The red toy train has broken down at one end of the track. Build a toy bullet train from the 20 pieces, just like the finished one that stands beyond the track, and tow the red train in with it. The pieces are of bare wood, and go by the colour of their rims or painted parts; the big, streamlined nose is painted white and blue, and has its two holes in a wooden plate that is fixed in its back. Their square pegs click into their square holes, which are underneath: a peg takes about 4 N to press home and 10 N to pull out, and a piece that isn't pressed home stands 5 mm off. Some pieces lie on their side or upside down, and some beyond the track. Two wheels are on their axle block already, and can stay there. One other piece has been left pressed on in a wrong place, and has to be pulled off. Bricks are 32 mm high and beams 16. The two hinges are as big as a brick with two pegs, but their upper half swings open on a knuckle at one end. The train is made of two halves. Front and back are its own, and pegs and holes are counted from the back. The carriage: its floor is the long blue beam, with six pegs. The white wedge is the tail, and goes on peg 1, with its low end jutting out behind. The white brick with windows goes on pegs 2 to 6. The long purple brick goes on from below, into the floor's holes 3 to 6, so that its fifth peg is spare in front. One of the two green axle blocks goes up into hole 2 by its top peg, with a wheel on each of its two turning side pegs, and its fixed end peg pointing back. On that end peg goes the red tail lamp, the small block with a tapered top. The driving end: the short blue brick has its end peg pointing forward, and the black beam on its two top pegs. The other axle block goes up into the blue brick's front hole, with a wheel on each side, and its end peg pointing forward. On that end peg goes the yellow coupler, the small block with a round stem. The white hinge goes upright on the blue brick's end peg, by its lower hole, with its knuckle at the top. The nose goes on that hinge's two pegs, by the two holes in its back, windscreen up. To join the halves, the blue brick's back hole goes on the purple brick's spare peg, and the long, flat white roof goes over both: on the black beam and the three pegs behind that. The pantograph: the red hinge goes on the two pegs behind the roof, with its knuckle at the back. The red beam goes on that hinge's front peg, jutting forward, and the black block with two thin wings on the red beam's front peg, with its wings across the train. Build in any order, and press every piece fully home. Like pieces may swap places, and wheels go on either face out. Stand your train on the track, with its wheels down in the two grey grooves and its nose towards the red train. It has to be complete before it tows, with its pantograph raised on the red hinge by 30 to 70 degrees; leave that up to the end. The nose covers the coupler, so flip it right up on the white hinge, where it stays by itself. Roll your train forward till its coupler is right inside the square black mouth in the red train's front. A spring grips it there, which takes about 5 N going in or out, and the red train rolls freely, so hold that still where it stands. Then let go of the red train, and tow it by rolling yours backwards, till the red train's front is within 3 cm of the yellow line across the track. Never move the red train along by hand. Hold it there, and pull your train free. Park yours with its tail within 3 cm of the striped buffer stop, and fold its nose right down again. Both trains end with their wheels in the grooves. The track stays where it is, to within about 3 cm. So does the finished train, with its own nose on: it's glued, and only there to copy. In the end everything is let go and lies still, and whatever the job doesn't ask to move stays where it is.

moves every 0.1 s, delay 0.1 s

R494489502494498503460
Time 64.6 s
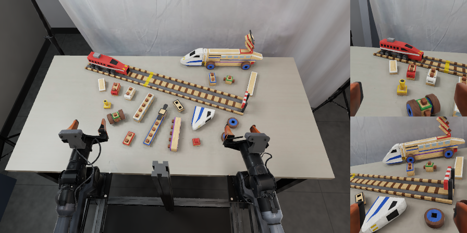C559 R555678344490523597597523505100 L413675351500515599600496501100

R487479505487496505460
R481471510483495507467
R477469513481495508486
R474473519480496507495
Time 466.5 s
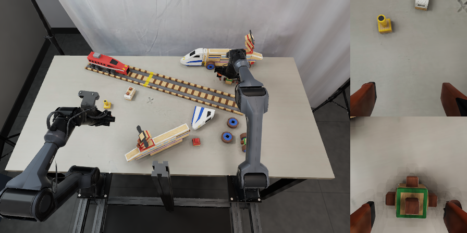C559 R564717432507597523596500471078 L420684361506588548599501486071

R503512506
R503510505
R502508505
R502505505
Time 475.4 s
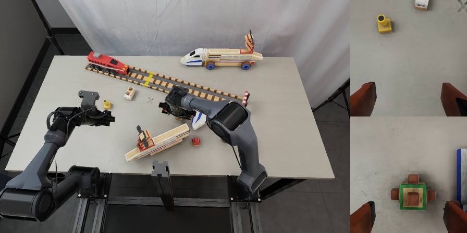C559 R497709378503596527595506470074 L420684361506588548599501486071

R493436475501512518493
R492439474500513519500
R491447474498513519500
R490454473496513519500
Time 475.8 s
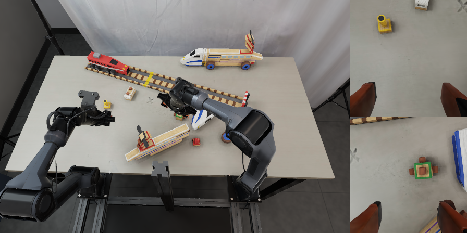C559 R494688371488594531588525459063 L420684361506588548599501486071

R489465471492514518500
R488472470489514517500
R488482469486514515500
R487488469484514513500
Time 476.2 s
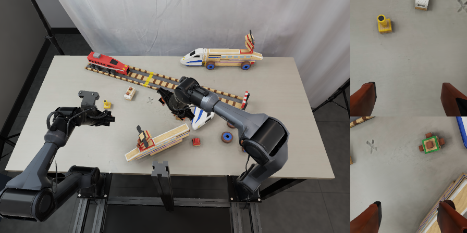C559 R489678363474593528573537443063 L420684361506588548599501486071

R488500470482514509500
R490509471480513506500
R493521472479512502500
R494532473478511498500
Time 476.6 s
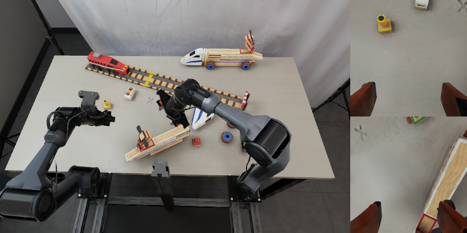C559 R485678355468593517559533427063 L420684361506588548599501486071

R496537476478510495500
R497534479481509495500
R498528482484508496500
R499516487489505497500
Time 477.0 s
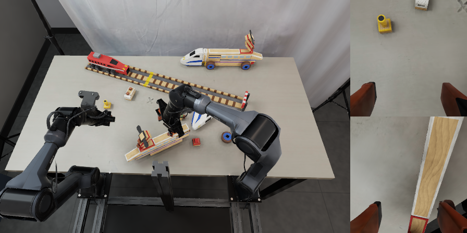C559 R484689349472596501551515415063 L420684361506588548599501486071

R499513490492503498500
R498512491493502498500
R498512491494502499500
R498511492495502499500
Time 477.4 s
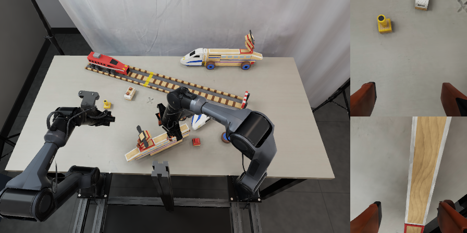C559 R483694347475597495548508413063 L420684361506588548599501486071

R498510493495502499500
R497509494496502499500
R497508495496502500500
R496508495496502500500
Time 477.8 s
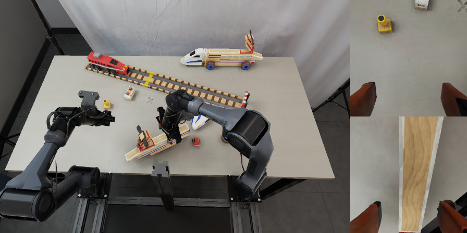C559 R483698345477597491547503412063 L420684361506588548599501486071

R497506496497502500500
R497503497
R498501497
R498500498
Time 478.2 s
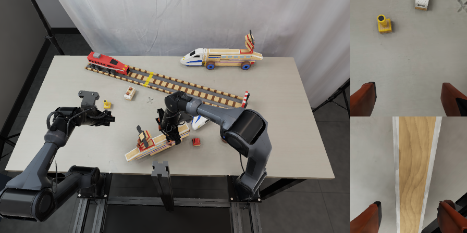C559 R483700344477597489546501411063 L420684361506588548599501486071

R498500498
R498500498
R499499498
hold
hold
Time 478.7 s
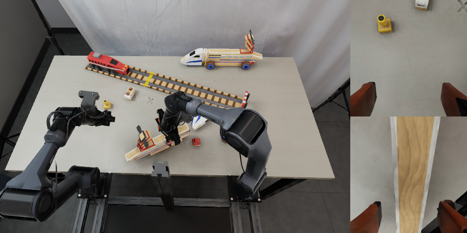C559 R482700344477597489545501411063 L420684361506588548599501486071

hold
hold
R498508499500500500489
R496515499500500500489
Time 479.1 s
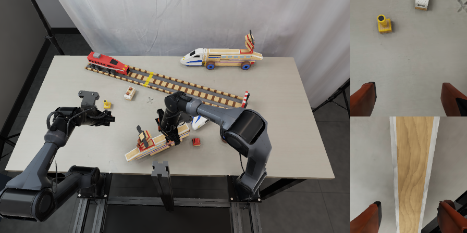C559 R482700344477597489545500411060 L420684361506588548599501486071

R495518499500500500494
R495517499
R496514499
R497510500
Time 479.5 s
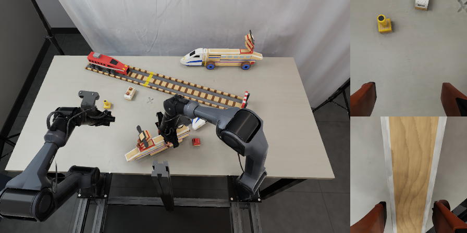C559 R481705343477597488544500410052 L420684361506588548599501486071

R498508500
R498508500
R497509500
R497509500
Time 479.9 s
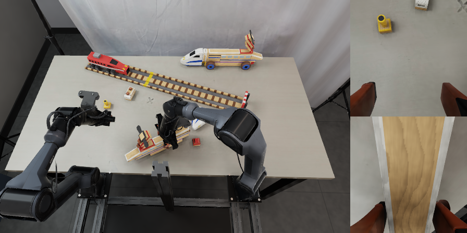C559 R480708343477597488544500410052 L420684361506588548599501486071

R498507500
R499504500
R500502500500499501466
R500501501500499501466
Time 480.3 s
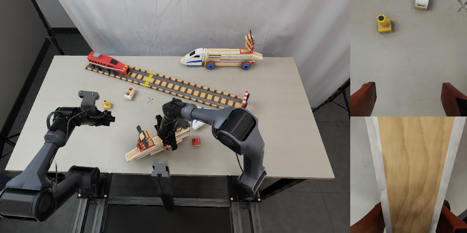C559 R480710342477597488544500410045 L420684361506588548599501486071

R500501501500499500480
R500501501500499500487
R500501501500499500487
R500501501500499500487
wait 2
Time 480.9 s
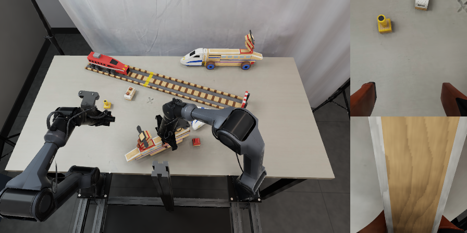C559 R480710342476596488544500410031 L420684361506588548599501486071

hold
hold
R500489500
R501478500501498500490
R499472504505492502490
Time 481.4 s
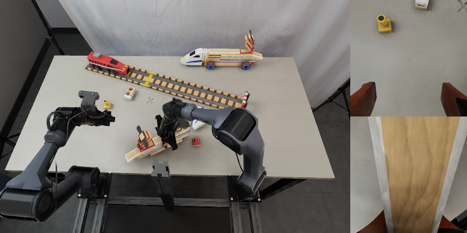C559 R480709342477596488545499411031 L420684361506588548599501486071

R497466507509486504490
R494464510512482507490
R493465511513481508490
R493468511514481507490
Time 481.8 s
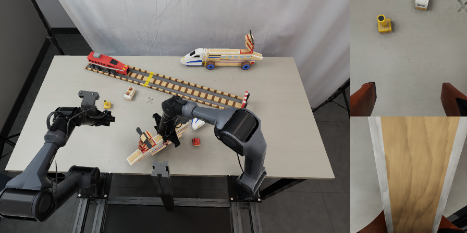C559 R480705343477597490560505420031 L420684361506588548599501486071

R494470511514481507490
R494471511513482506490 L492489506505499502500
R493471510513483506490 L484477513511498504500
R493472509511487506490 L482473515513497504500
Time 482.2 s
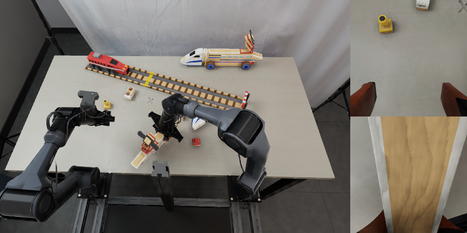C559 R479701346476597494576516437031 L419683361505587549599502487071

R493472509511487506490 L479467517515497506500
R493473509511487506490 L477464517516497507500
R494473508511488505490 L477464516516498508500
R494472508512488505490 L476462514516497509500
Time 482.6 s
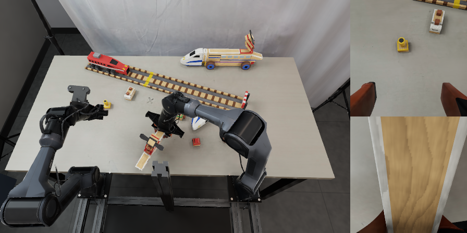C559 R479698347474597497585521451031 L414675365500580560599506492071

R494472509512487505490 L475460512516497510500
R493472508511487505490 L476462510514497509500
R493472508512487506490 L475460508514496510500
R493471508512487505490 L474459506514496511500
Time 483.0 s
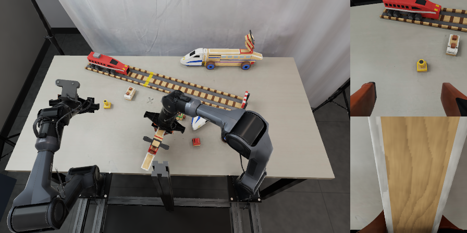C559 R478696349473596501592526470031 L405663369490567573599516498071

R493472508512488505490 L475460505514496511500
R493472508512488505490 L475458503513495512500
R493471508512487505490 L475457501513495513500
R492471508512487506490 L476458499513495512500
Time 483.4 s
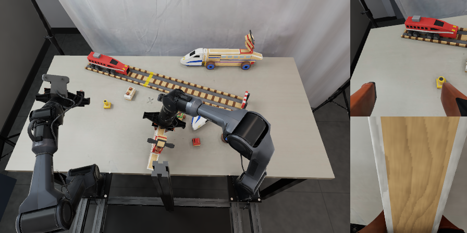C559 R478693351473596504595528487031 L398652371480555581596526506071

R492471508513487506490 L475457497512495513500
R493471508513487505490 L476456495512494513500
R493471509513488505490 L479458495511494512500
R492471509514487505490 L478458492511494513500
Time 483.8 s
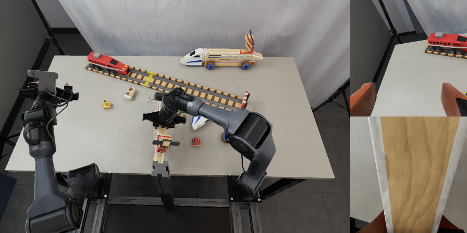C559 R478691352472596506596528506031 L390640370469542585592537516071

R492470509514486505490 L476458490510493515500
R492470509513488505490 L478461490508494515500
R492470509514487505490 L486488496502498508500
R492470509514486505490 L491514502495502502500
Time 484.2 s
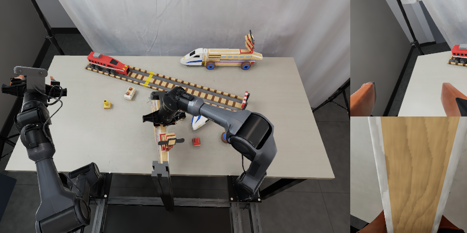C559 R478689353471595510594526524031 L382630367458529586584547526071

R492471508513488505490 L496524505493504499500
R492472508513488505490 L504532507492506495500
R492471508513488505490 L508540509490507492500
R492471508513488505490 L510546510488507490500
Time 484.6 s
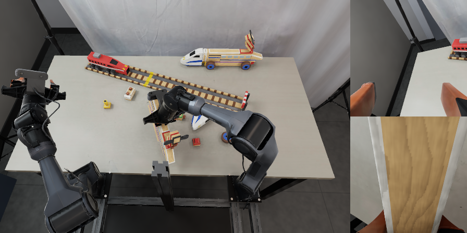C559 R478688354471595512589522541031 L382635368461533586585549520071

R492471508514487505490 L514547509488508489500
R493471508514487504490 L517546508489509488500
R493472508514487504490 L518542508491509488500
R493472508514487504490 L521541508491510487500
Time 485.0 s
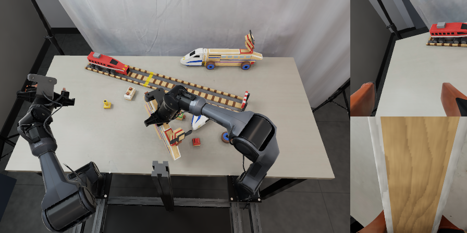C559 R478686355471595515581516557031 L386649370473547584591541507071

R493472507513487504490 L522538507492509487500
R493473507513488504490 L521533505492508488500
R493474506511492505490 L515524504494506491500
R493475506510494505490 L514519503495505492500
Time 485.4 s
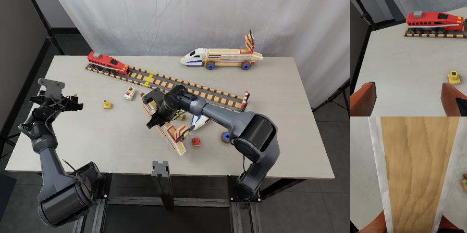C559 R479685356471594517571509570031 L392660372486556581595530496071

R494475506509495505490 L515517503495505493500
R494476505509495505490 L515517502495505493500
R494476505508496505490 L515516502496505493500
R494476505508497505490 L513514502496504494500
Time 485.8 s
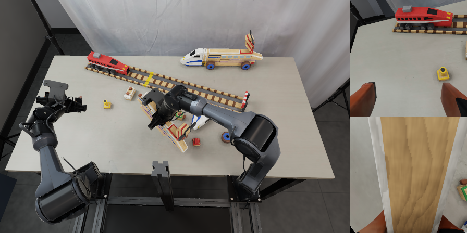C559 R479685357471594518565506575031 L395664372492560579597524492071

R494476505508497506490 L512512502497504495500
R494476505508497506490 L512511502497504495500
R494476504507498506490 L511512502496504495500
R494478504507498505490 L511512501496504495500
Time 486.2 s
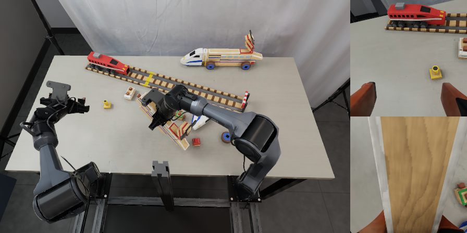C559 R479684357471594519561503579031 L397667372496562578597520489071

R495478504506499505490 L509509501497503496500
R494478504506500506490 L508507501498503497500
R494478504505501506490 L506505501498502497500
R494478504505502506490 L506505500498502498500
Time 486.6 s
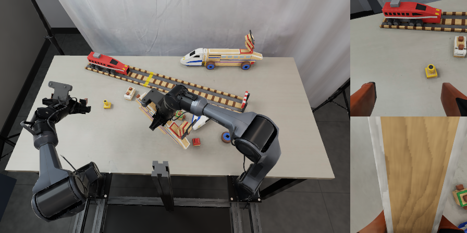C559 R479684357471594520559502581031 L398668373499563577598518487071

R494481503504502506490 L505505500498502498500
R495486503503501505490 L505504500498502498500
R497492502502501503490 L504504500
R499497501 L503502500
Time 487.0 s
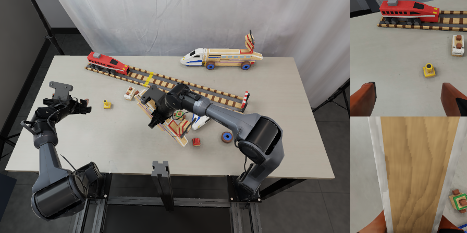C559 R478679358467591524560501580031 L399669372500564577598517486071

hold
hold
hold
R501500501503494498490 L511510501497503495500
R502500502506488495490 L523521501494506490500
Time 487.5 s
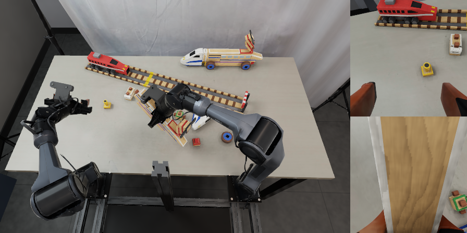C559 R477679358466591524560501580031 L400669372502565576598515485071

R502500502507487495490 L523521501494507489500
R503501502508485494490 L527523499493507488500
R504501501509483493490 L530523499492508486500
R504502500507486495490 L524519499493507489500
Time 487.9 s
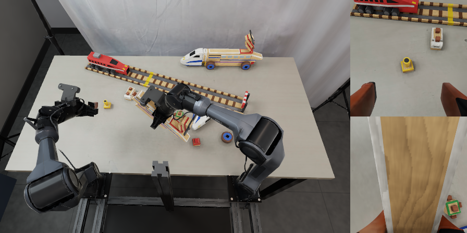C559 R478679359467591526549493587031 L407677373516570569597501477071

R505503500507485494490 L527518498493507488500
R506506500508483492490 L532520497492508486500
R506506500506486493490 L525516497494506489500
R507507500507485492490 L528515495493507487500
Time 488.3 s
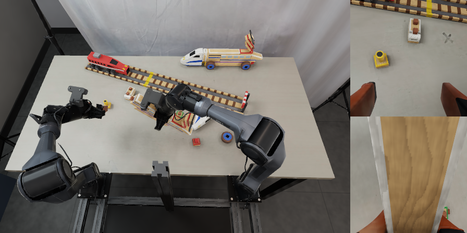C559 R478678359468590528533483593031 L416684372531573561594485471071

R507508500508483491490 L532516495492508486500
R509509500509480489490 L538517495490509483500
R509510500509478489490 L540517494489509481500
R510511499508478488490 L540514495489509480500
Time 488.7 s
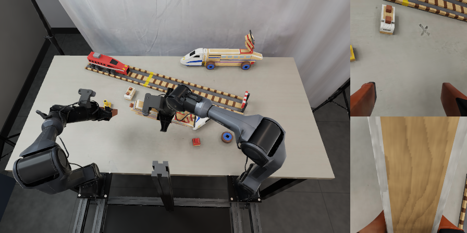C559 R480679360470591529513473595031 L426689371547573550588466466071

R510511499508478488490 L540512495490509480500
R511512499508478488490 L540509496490508480500
R511513499508478488490 L540507497490507480500
R512513499508478487490 L539505499490507479500
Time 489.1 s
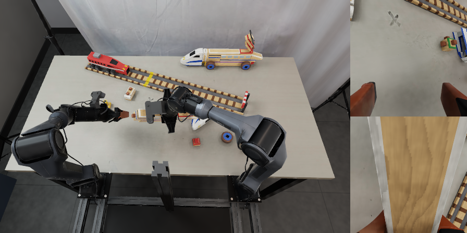C559 R482682360473591530487465593031 L439694370566566535575443465071

R512514499507478487490 L539504502491506479500
R512514498507477487490 L538501506492505478500
R512515497506477487490 L538499511493504478500
R512515497506477487490 L525496509497503485500
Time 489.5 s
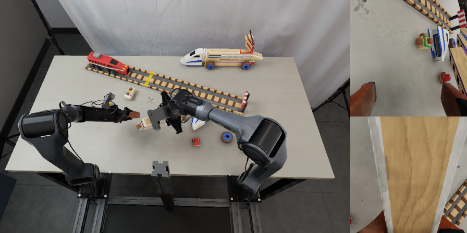C559 R485685359477592531460462584031 L451697370582553523557423471071

R513515497506478487490 L513495506500502492500
R513516497505478486490 L504494503502501497500
R514516497505478486490 L502495501
R514517497504477486490 L502495500
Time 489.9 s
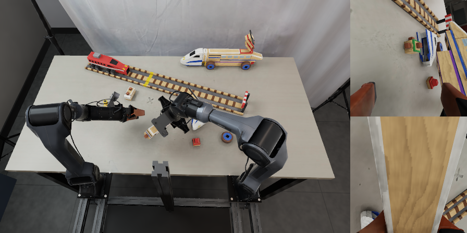C559 R488688359480593531437464569031 L456698371586546520550417474071

R514518496504477486490 L502495500
R514519496503477486490 L501496500
R515520497503477485490 L500497500
R514522497503479486490 L500498500
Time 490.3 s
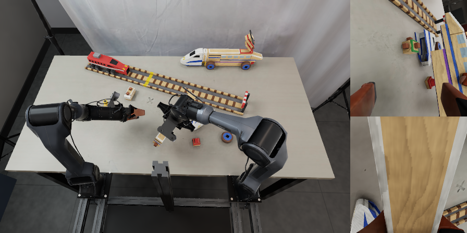C559 R491691358484594531418470549031 L456697371587545520549417473071

R513523497502482488490
R512523496501486489490
R510519497499491492490
R508517497499495494490
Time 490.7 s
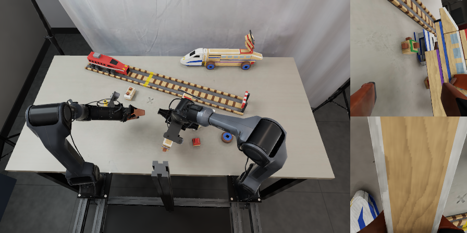C559 R493695357487594532408476532031 L456697371587545520549417472071

R506517498499497495490
R506519498498498496490
R507520497498499496490
R507519497498499496490
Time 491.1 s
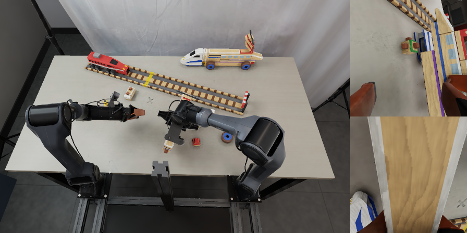C559 R493698358487594532407477529031 L456697371587545520549417472071

R507517497498499496490
R507514497498499496490
R507511497498500496490
R507510497498500496490
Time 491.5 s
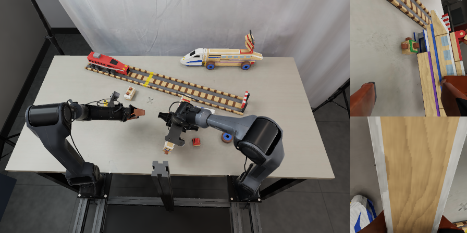C559 R494700357487594532407477529031 L456697371587545520549417472071

R507510497498500496490
R507510497498500496490
R507509497498500496490
R505506498499500497490
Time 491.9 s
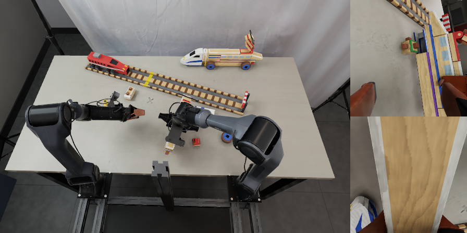C559 R494701357488594531407479529031 L456697371587545520549417472071

R503503498
R502501499
R502501499
hold
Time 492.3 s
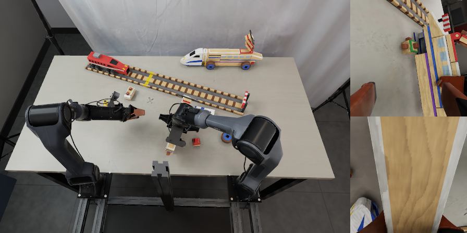C559 R495702357490595530406481528031 L456697371587545520549417472071

hold
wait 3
R499503502
R497505504
R496506506
